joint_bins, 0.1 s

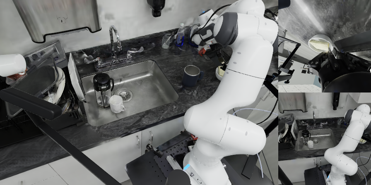R joints -53 35 15 -96 -44 110 112, 390 -500 221, -52 -28 -81, 69 -70 -20, 18. Camera -153 403 997, 57 -32 -75, -49 -87 0

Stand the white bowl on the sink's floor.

128 128 128 127 128 129 128 52
